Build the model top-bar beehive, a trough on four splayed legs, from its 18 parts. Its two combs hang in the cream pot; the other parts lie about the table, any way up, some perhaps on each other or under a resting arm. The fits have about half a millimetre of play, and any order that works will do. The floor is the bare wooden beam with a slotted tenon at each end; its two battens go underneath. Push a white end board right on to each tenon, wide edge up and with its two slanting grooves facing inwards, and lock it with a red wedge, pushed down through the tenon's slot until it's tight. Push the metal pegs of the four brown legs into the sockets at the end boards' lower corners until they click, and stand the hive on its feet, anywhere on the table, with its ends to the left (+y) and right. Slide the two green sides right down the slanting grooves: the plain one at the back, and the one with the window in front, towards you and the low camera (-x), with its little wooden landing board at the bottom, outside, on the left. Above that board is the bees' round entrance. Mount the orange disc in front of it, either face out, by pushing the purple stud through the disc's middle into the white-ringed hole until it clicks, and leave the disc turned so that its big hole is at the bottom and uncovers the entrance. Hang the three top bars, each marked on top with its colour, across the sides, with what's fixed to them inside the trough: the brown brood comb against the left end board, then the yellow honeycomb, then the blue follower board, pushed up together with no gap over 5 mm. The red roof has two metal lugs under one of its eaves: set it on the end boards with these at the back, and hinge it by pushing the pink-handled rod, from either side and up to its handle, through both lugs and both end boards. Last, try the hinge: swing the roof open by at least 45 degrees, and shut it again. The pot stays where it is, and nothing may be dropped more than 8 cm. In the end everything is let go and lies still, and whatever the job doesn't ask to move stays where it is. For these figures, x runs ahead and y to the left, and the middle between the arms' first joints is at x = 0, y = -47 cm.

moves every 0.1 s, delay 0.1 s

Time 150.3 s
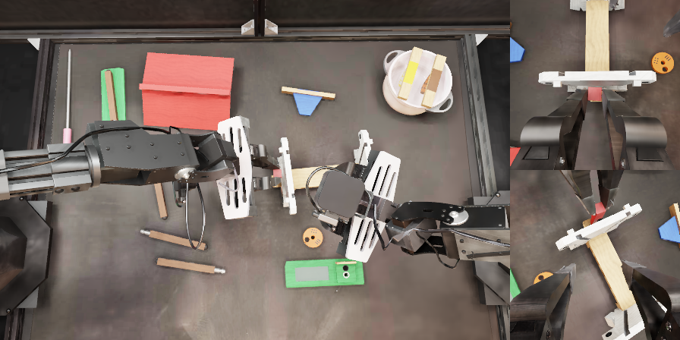C578 R524649273448578533532482593046 L508657284555583507511502401013

L503504500
L503504500
L503504499
L502504500
L503503500
L502504500
L502503501
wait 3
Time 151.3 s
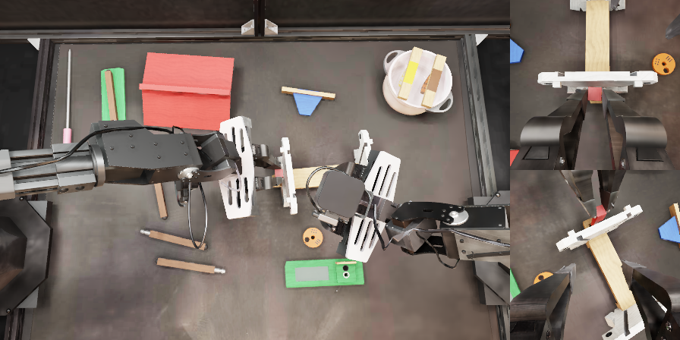C578 R524649273448578533532482593046 L508658284554584507511501401013

hold
L501501500501500501490
L502502499
L502502499
L502502499
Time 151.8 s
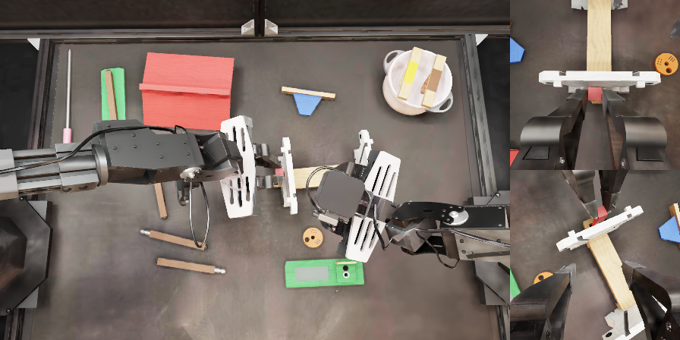C578 R524649273448578533532482593046 L508658284554584508511502401013

L501502497
L501503497
L500504497
L499505497
L499507497
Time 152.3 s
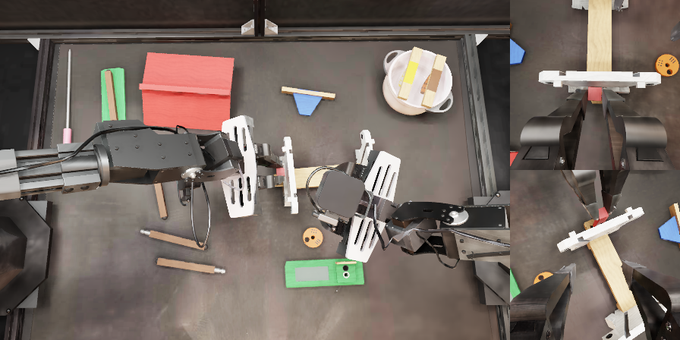C578 R524649273448578533532482593046 L509658284554584508511502401013

L499509497
L498511497
L500500500500500500490
L500500500
